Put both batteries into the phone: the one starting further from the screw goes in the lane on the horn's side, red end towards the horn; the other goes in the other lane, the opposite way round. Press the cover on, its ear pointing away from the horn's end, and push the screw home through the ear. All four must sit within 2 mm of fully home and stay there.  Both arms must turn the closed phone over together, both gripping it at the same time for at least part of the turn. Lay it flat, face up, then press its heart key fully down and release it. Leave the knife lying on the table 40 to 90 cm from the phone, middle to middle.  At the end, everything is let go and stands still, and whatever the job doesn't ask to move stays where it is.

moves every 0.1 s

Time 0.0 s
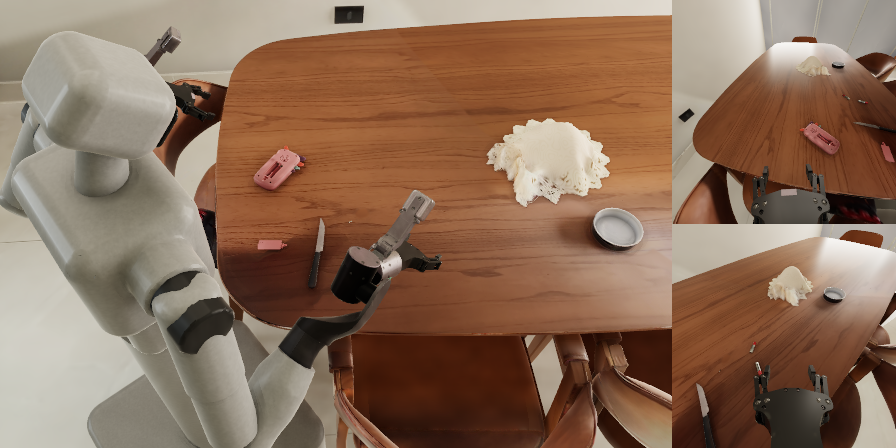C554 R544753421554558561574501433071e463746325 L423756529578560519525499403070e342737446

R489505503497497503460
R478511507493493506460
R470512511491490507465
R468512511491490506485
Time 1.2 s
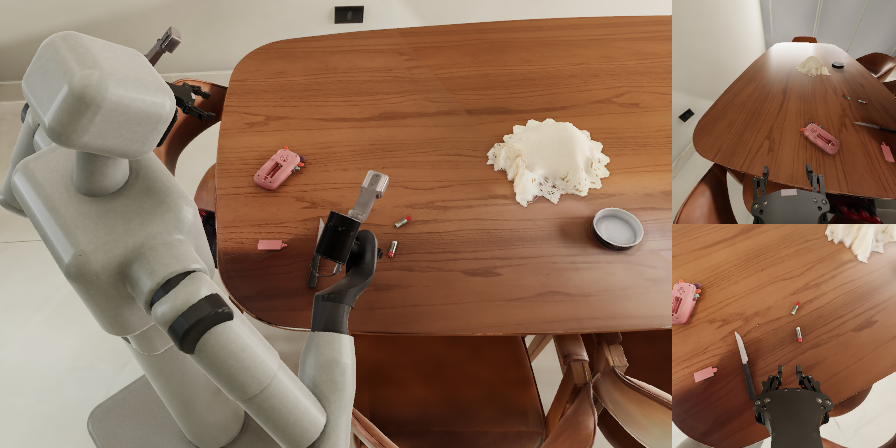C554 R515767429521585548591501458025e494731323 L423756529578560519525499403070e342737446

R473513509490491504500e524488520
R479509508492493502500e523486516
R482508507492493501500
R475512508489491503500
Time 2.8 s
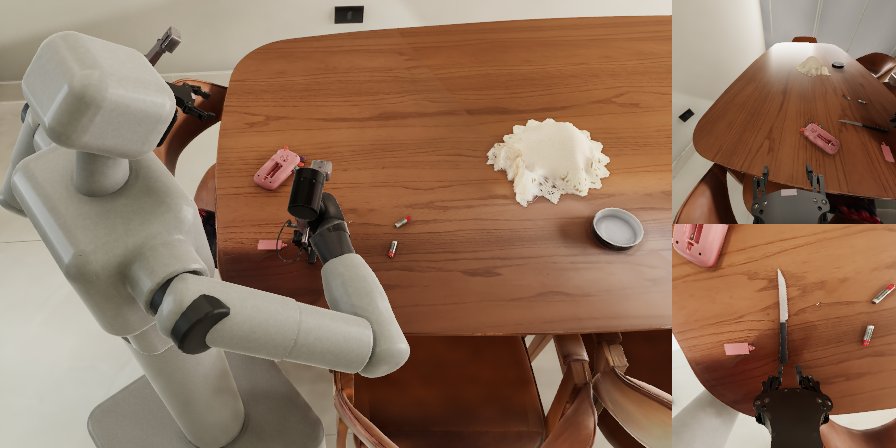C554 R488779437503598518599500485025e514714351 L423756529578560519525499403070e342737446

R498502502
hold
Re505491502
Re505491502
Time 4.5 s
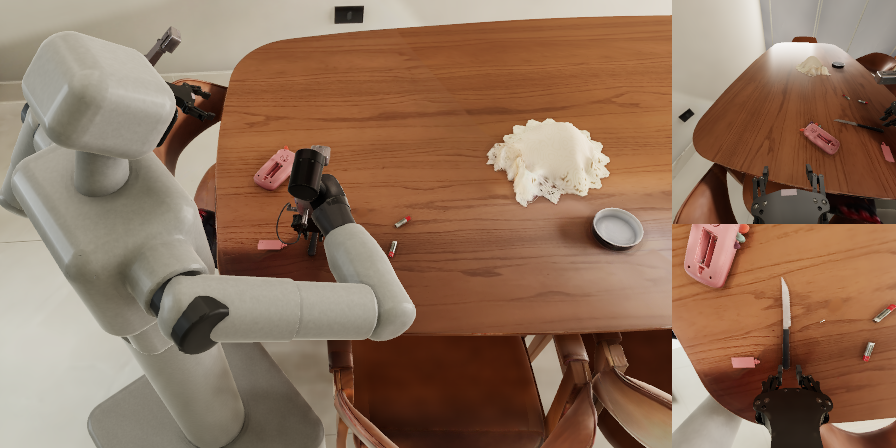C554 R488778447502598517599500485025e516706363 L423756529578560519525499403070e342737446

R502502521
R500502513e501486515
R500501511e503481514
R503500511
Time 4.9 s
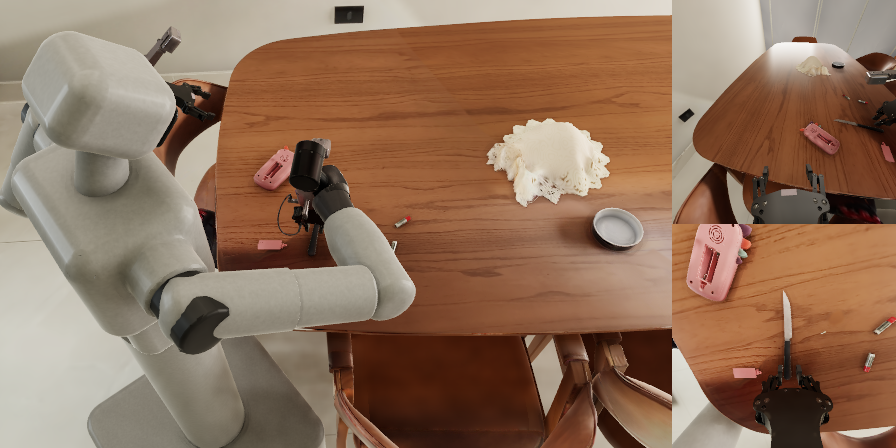C554 R488779453502598517599500485025e516702369 L423756529578560519525499403070e342737446

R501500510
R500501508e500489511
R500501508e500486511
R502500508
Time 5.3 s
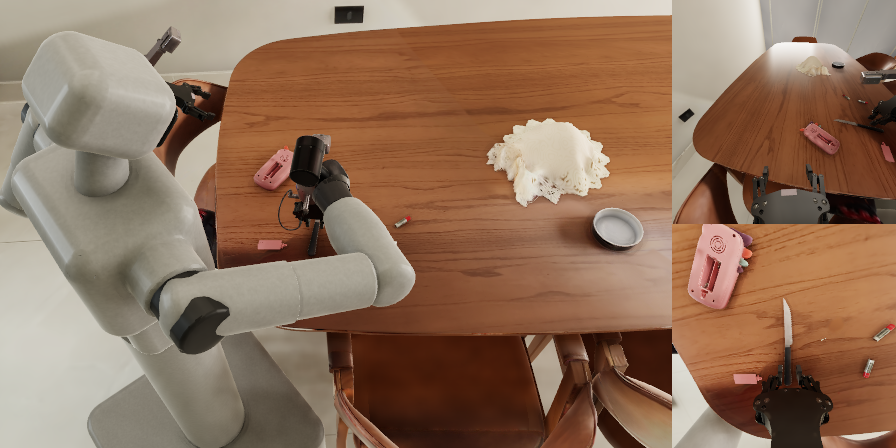C554 R488779456502598517599500485025e516699373 L423756529578560519525499403070e342737446

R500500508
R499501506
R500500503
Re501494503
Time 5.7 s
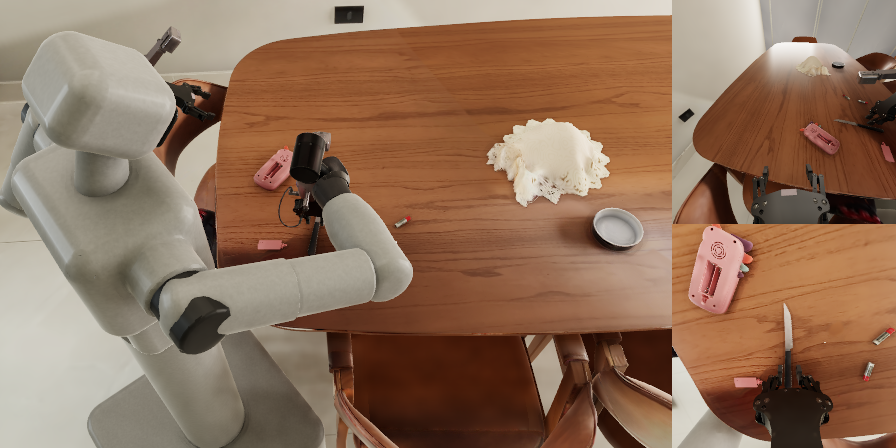C554 R488779458502598517599500485025e515698375 L423756529578560519525499403070e342737446

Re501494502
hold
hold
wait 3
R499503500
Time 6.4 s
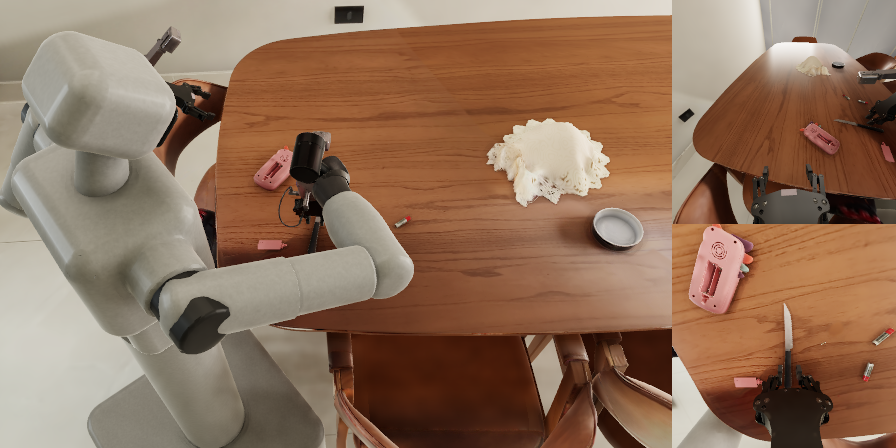C554 R488779458503598517599500485025e515697375 L423756529578560519525499403070e342737446

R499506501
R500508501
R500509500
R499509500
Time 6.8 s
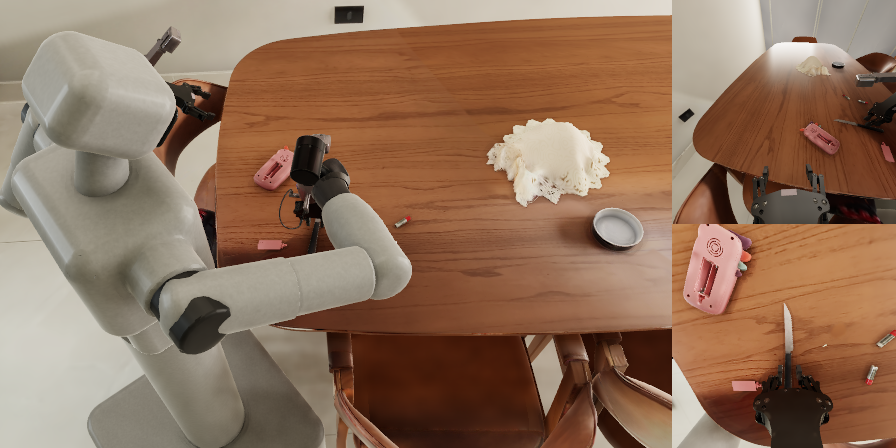C554 R488782458503598517599500485025e515698376 L423756529578560519525499403070e342737446

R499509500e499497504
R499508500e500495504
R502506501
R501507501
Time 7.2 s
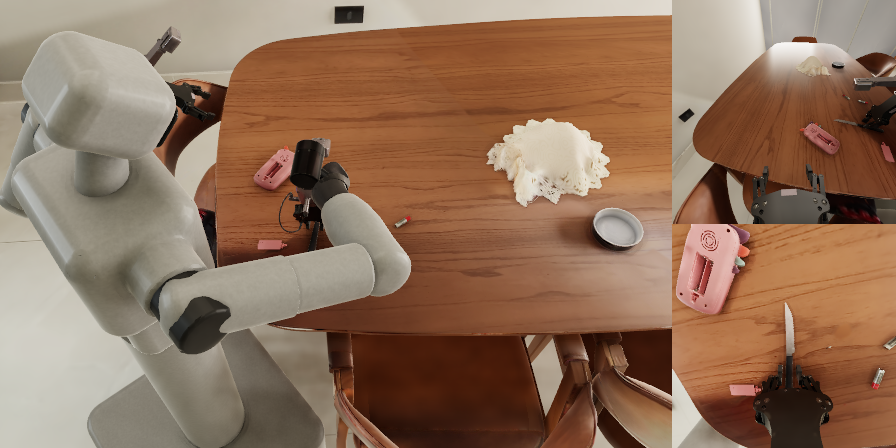C554 R488785458503598517599500485025e514698376 L423756529578560519525499403070e342737446

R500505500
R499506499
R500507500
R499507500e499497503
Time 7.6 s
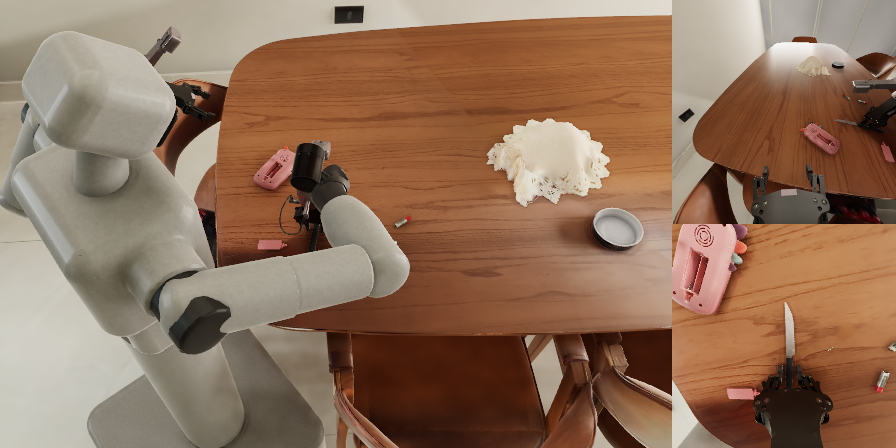C554 R488787458502598517599500485025e514699377 L423756529578560519525499403070e342737446

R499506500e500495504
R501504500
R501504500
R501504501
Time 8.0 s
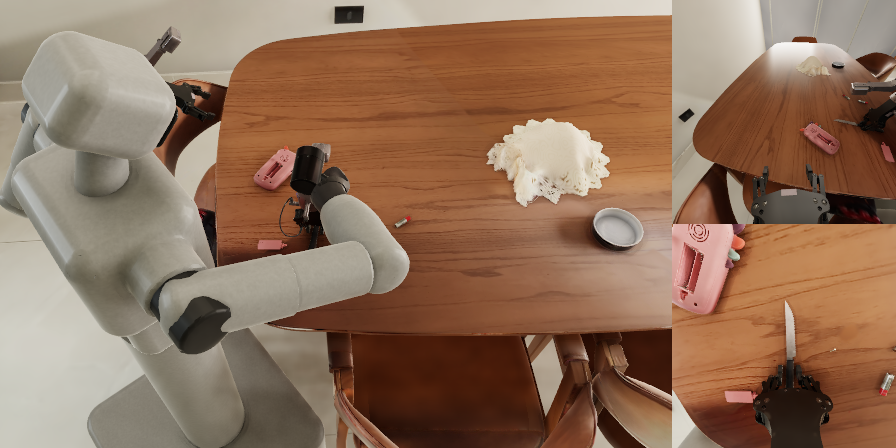C554 R488789458503598517599500485025e514698378 L423756529578560519525499403070e342737446

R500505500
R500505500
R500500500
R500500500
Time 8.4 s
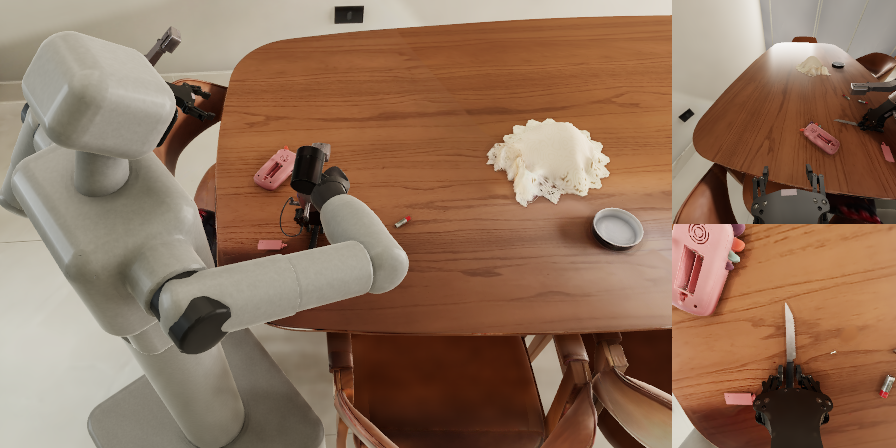C554 R488789459503598518599500485025e513698378 L423756529578560519525499403070e342737446

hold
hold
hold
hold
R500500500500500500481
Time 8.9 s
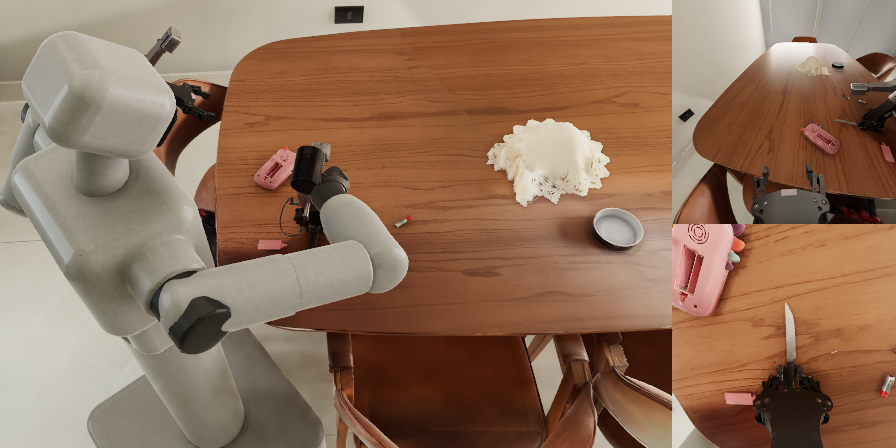C554 R488789459503598517599500485021e513698378 L423756529578560519525499403070e342737446

R500500500500500500481
R500500500500500500489
R500500500500500500494
R500500500500500500494
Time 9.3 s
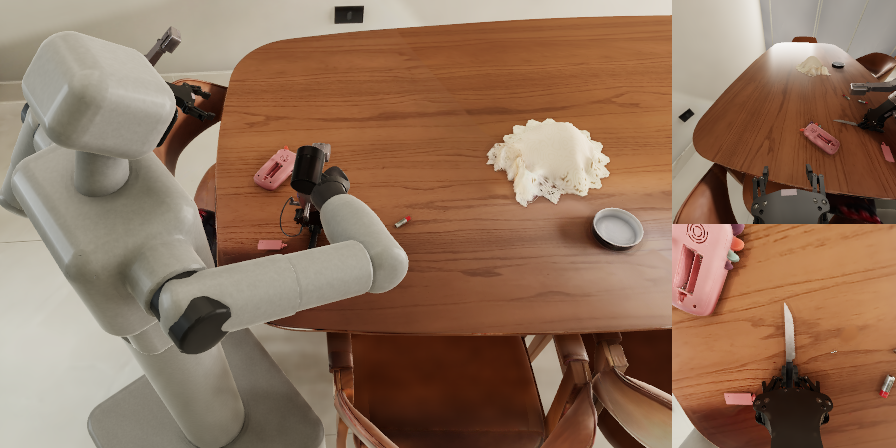C554 R488789459503598517599500485013e513698378 L423756529578560519525499403070e342737446

R500500500500500500494
R500484500
R500468500
R516461496502503499490
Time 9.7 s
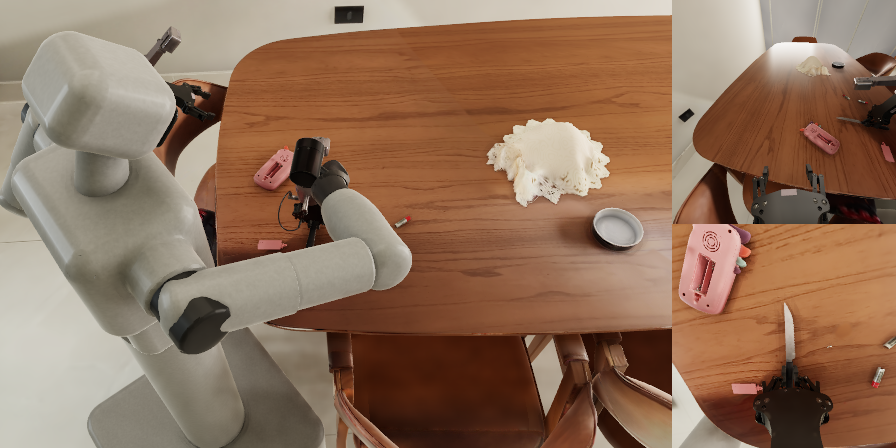C554 R488782458502599517599501485013e515694377 L423756529578560519525499403070e342737446

R531464488502507499490
R539479484501509499490
R537492486501509499490
R535499485500509500490
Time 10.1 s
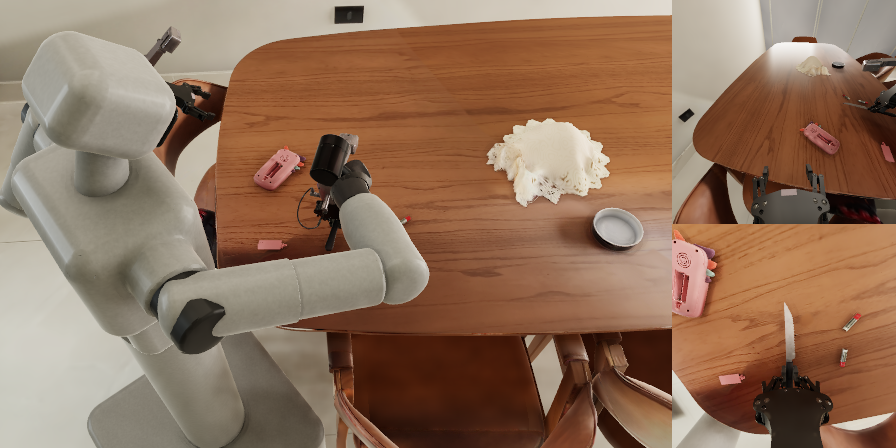C554 R502775452505598517596500473013e520689368 L423756529578560519525499403070e342737446

R524499490500506500490
R524499489500506500490
R528499487500507500490
R536499484500509500490
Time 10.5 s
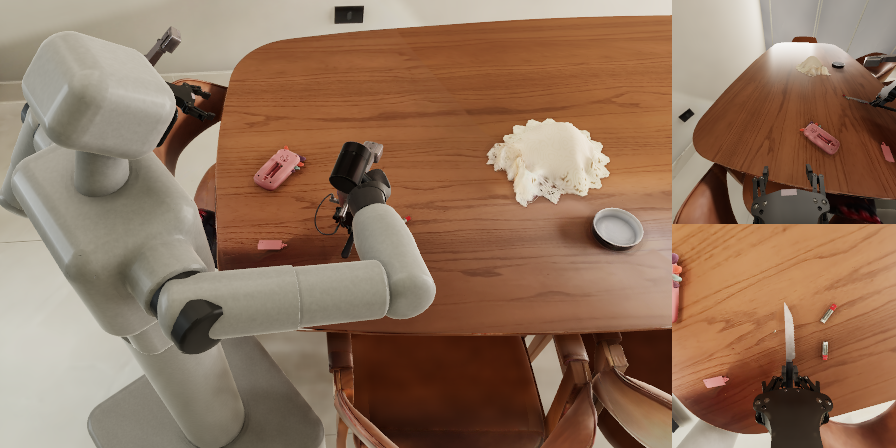C554 R512775446506599516593500464013e522689361 L423756529578560519525499403070e342737446

R525499489501506500490e503503484
R525499489501506499490e502503485
R528500486500507500490
R535500484500509500490
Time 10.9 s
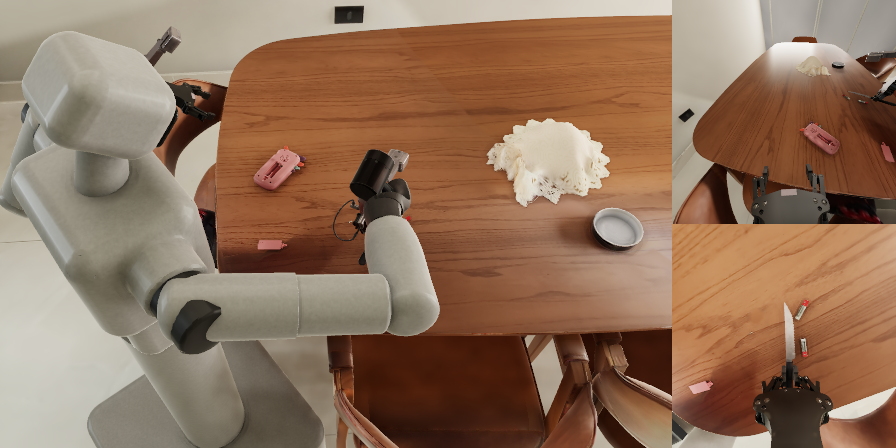C554 R523775441508598516590500456013e523689355 L423756529578560519525499403070e342737446

R526500489500507500490
R525500489500506499490
R529500487500507500490
R536500483500509500490
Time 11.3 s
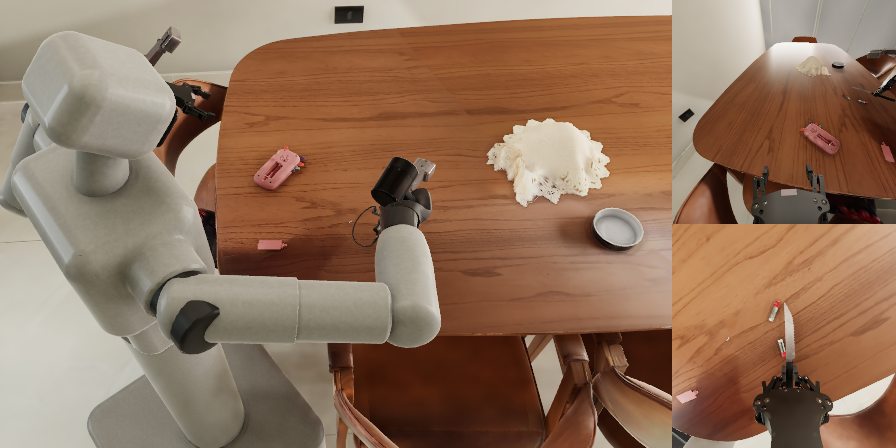C554 R534776436509599515585500447013e523688351 L423756529578560519525499403070e342737446

R526499488501506499490
R525499489501506499490
R528500487500507500490
R536500483500509500490
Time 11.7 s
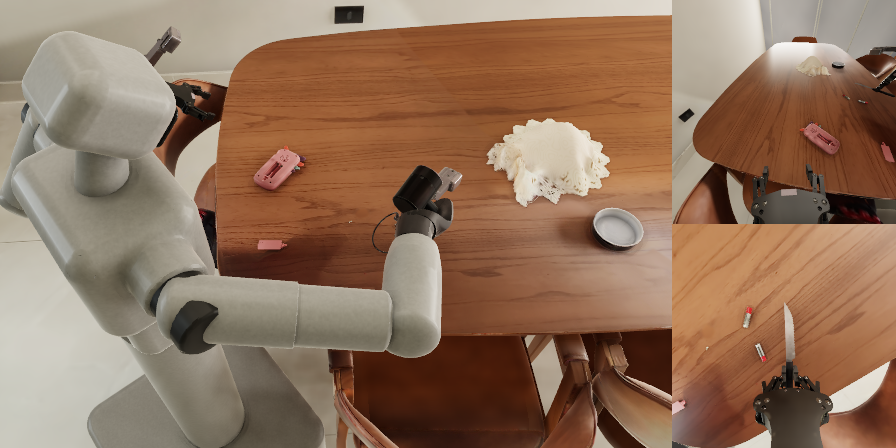C554 R545776431511598514579500439013e523688348 L423756529578560519525499403070e342737446

R525500488500507500490
R525500488500507500490
R529500486500507500490
R536500483500509499490
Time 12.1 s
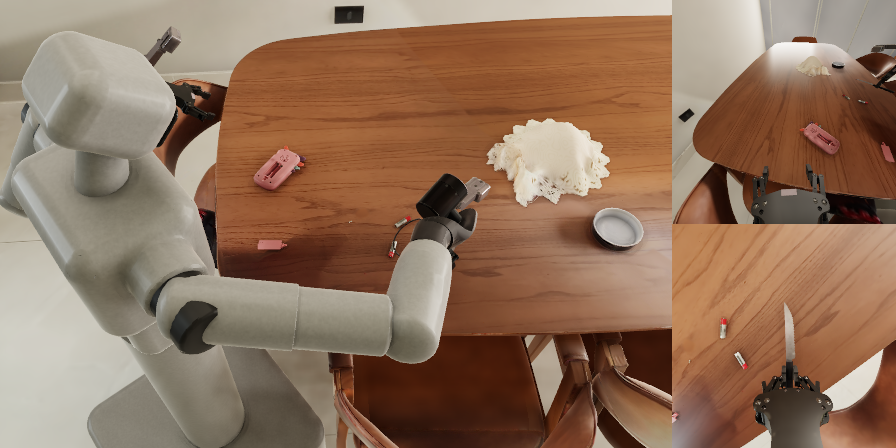C554 R556776426512598513573500431013e523688346 L423756529578560519525499403070e342737446

R525500488500506499490
R524500488500506500490
R526500487500507500490
R528500487500507499490
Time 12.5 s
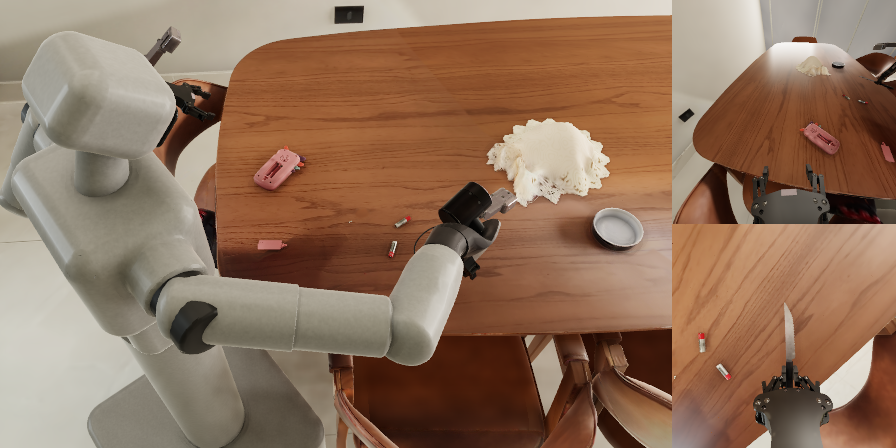C554 R567776420513598512566500425013e523688346 L423756529578560519525499403070e342737446

R522500490500505500490
R515500493500504500490
R511504495
R509507497500502500490
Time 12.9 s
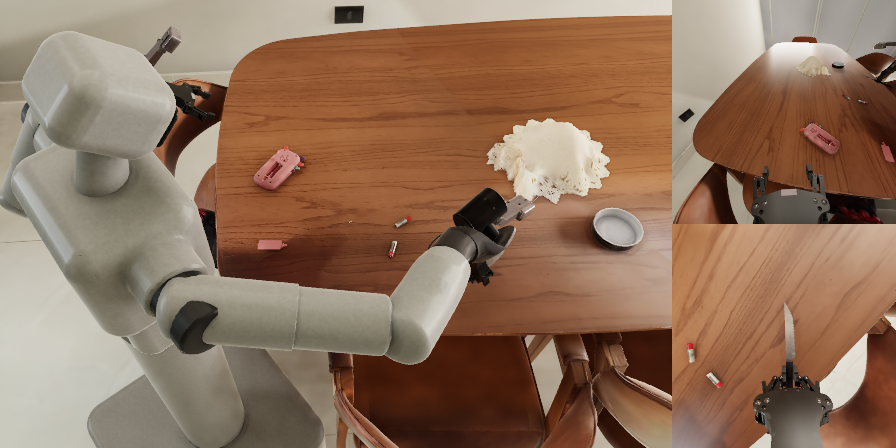C554 R573777418514598511562500422013e523688346 L423756529578560519525499403070e342737446

R507508496
R506506497500502500490
R505506497e501495504
R505505498e501494505
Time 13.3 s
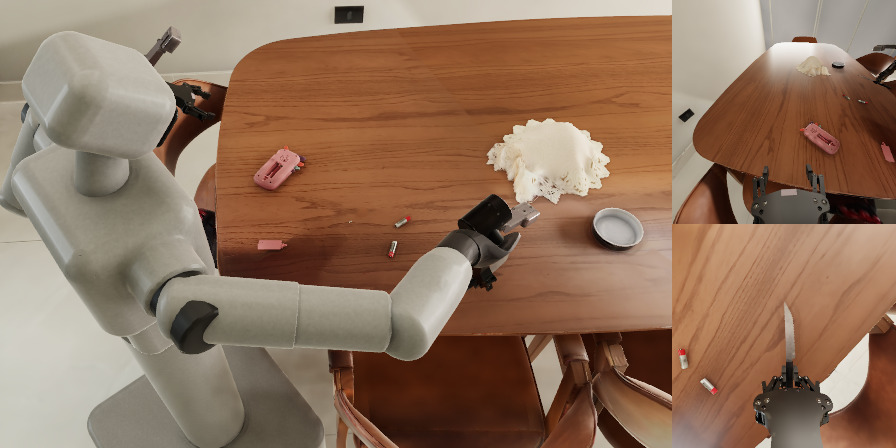C554 R575780417513598511561501420013e523688348 L423756529578560519525499403070e342737446

R507503497499501499490
R507503498
R504502499
R501502499
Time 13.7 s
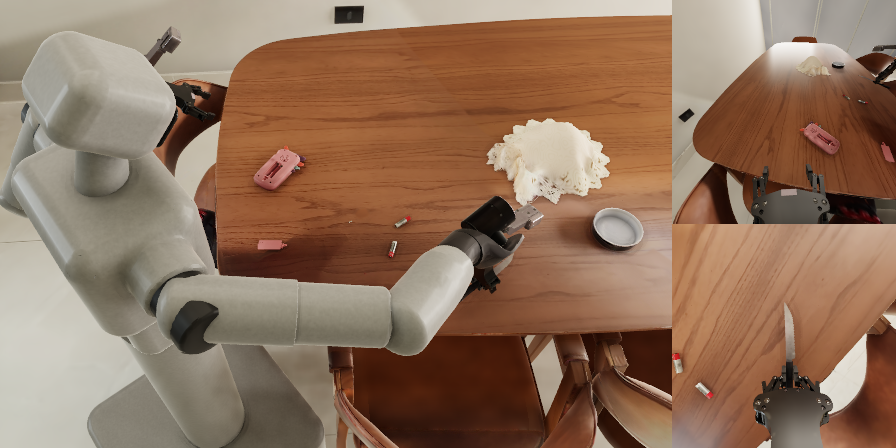C554 R577780416514598511560500420013e523688349 L423756529578560519525499403070e342737446

hold
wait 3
R500503500
R500506500
R500508500
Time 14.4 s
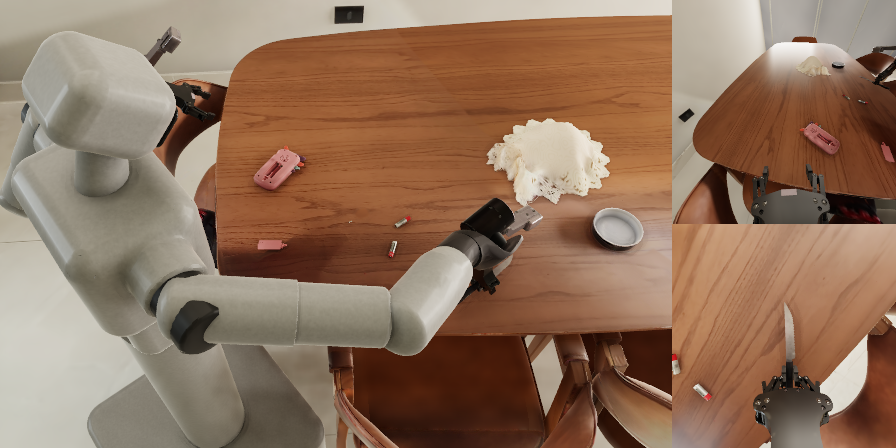C554 R577782416514598511560500420013e523689350 L423756529578560519525499403070e342737446

R500508500
R500508500
R500508499
R500508499
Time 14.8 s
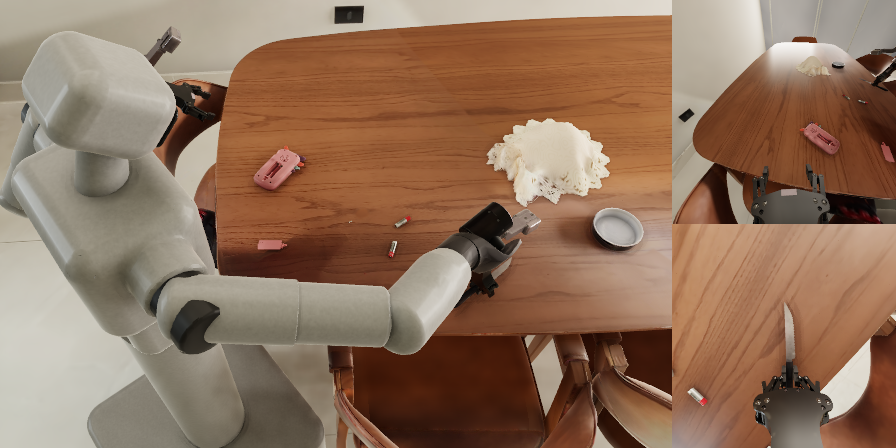C554 R577785416514598511560500420013e523690351 L423756529578560519525499403070e342737446

R500508500e500498505
R500506500e500496505
R502504500
R502504500
